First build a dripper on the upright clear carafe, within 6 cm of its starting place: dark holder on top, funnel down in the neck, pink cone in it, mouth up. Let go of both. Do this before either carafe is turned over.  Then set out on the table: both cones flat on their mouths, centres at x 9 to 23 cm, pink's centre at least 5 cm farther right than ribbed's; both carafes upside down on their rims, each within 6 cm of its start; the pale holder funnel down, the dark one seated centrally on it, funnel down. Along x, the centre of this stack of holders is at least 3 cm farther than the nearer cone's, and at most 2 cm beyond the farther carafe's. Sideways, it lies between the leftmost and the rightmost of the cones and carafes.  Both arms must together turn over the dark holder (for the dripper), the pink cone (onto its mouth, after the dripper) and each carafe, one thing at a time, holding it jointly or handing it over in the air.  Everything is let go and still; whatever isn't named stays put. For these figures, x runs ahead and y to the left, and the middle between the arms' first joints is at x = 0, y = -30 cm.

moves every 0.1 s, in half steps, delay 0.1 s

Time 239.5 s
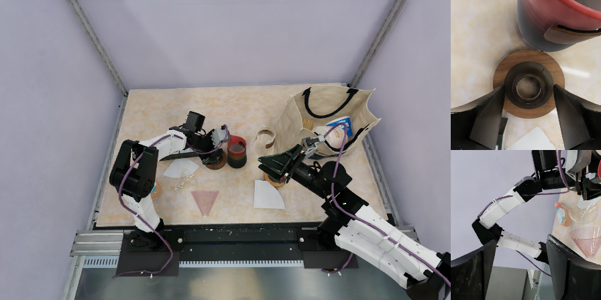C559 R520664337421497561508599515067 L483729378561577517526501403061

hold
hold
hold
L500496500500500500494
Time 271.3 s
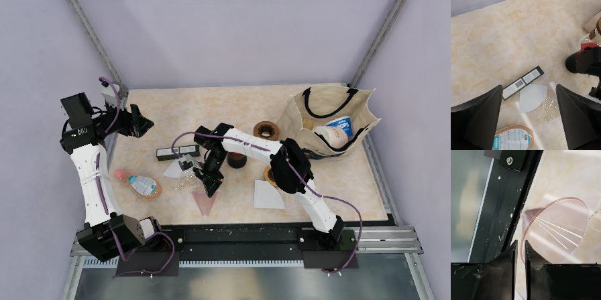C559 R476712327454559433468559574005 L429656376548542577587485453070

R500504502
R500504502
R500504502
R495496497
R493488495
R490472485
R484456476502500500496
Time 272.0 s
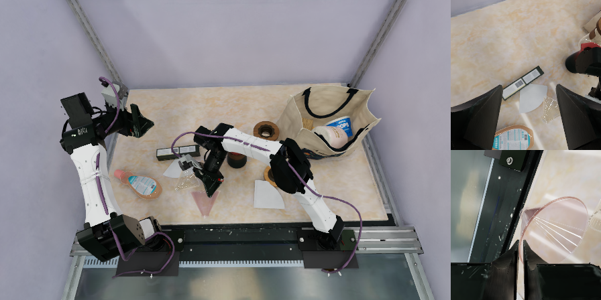C559 R476712327454559433468559574005 L429656376548542577587485453070

R498436460510502500496
R514422447518504499496
R545406440530506499496
R564388440541508506496
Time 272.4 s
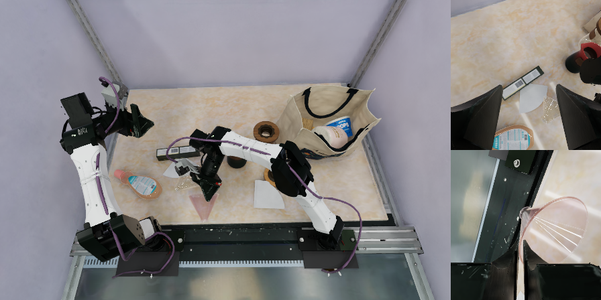C559 R477708320458564435468557576005 L429656376548542577587485453070

R573382464548508511496
R577392490549510513496
R581410530548512511496
R591428553545514505496
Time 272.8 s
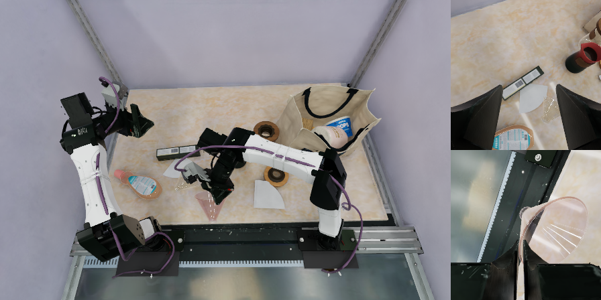C559 R487689315453573451464535587005 L429656376548542577587485453070

R602432573545512503496
R613428592545510503496
R607432591543508504496
R593430579541504504496
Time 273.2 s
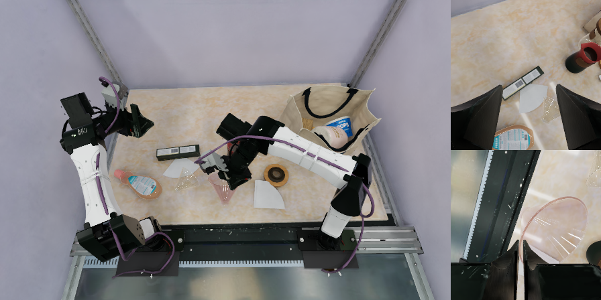C559 R499682324450579466469520593005 L429656376548542577587485453070

R579430567539500506496
R560442545531500505496
R561448551531502505496
R561452557533504503496
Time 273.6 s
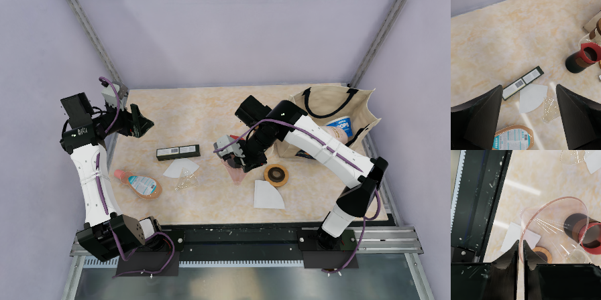C559 R509675335449583478469506595005 L429656376548542577587485453070

R566450571537504504496
R553454557533504505496
R552460559535504503496
R550464565536504500496
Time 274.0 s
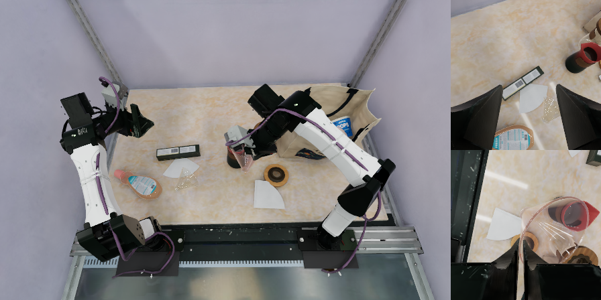C559 R516672344449585488471496596005 L429656376548542577587485453070

R555464581540508498496
R547466570534508499496
R543472572536508497496
R542478578538508496496
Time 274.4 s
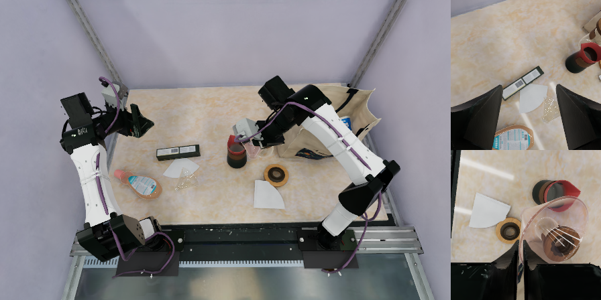C559 R522670353451587499472486595005 L429656376548542577587485453070

R547482594542510496496
R537480583538510498496
R533484580536508497496
R527490573534508497496
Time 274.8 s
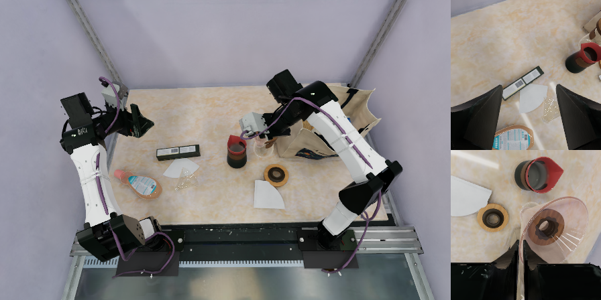C559 R528670363454588512474474593005 L429656376548542577587485453070

R527494571532508497496
R526498565528510498496
R523500555524508498496
R517498548522508499496
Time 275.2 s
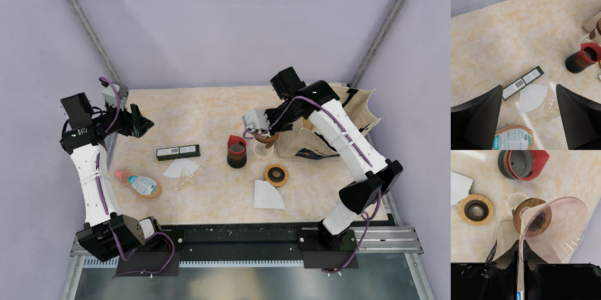C559 R531671370456588520475467591005 L429656376548542577587485453070

R517500542520508499496
R516500538520508499496
R515502530516508502496
R512502524516506502496
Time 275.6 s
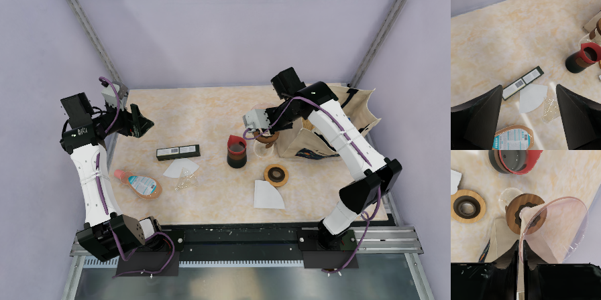C559 R532673373458588523475464590005 L429656376548542577587485453070

R511496521515506504496
R511492519515506504496
R511486517517506504496
R510482515515506504496
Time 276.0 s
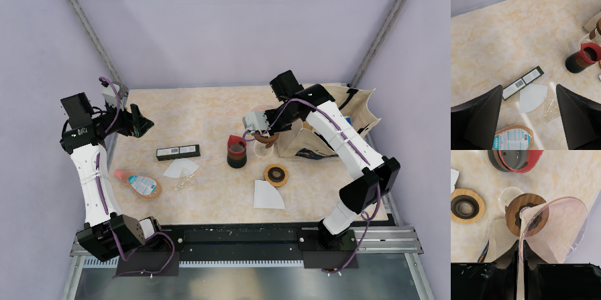C559 R532676374459588523474464590005 L429656376548542577587485453070

R512480512515508504496
R512474512515508506496
R512476512515508506496
R512476512515508506496
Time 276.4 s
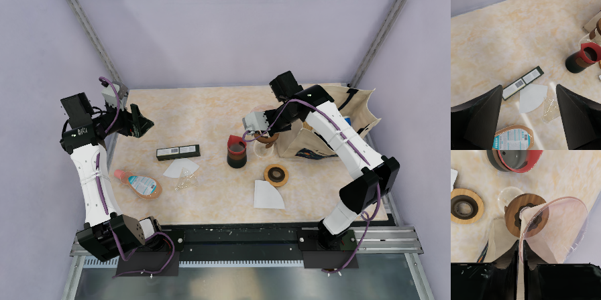C559 R532677375459588524474464589005 L429656376548542577587485453070

R510476511513506504496
R505482509509504503496
R501494506
R501502504
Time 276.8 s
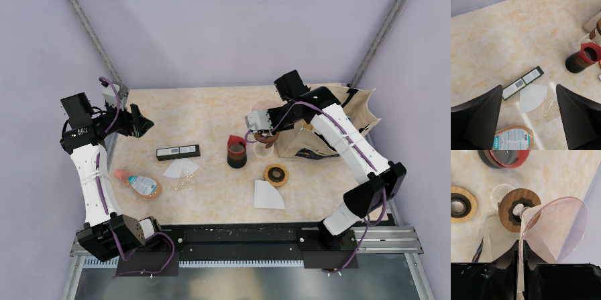C559 R533674376457585530476458588005 L429656376548542577587485453070

R500504502
R500504500
R498504500
R498504500
R498504500
R498504500
R498504500
R498504500
